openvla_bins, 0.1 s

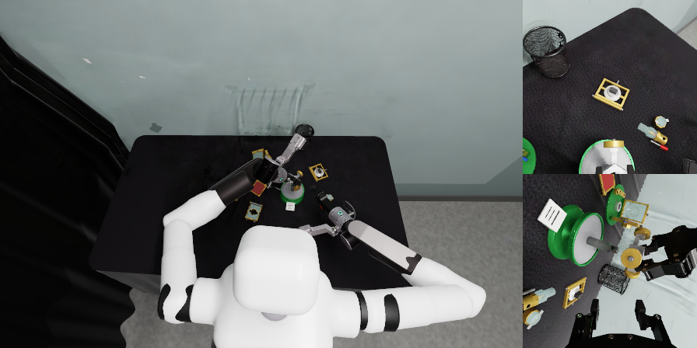R 210 73 1223, -39 -49 78, -37 -69 -62, 44. L 129 17 1259, 45 9 89, 73 53 -43, 30. Camera 1249, 0 -50 -87

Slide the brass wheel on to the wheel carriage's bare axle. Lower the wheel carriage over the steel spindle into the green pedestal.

131 128 130 116 122 133 165 131 131 131 130 128 133 0
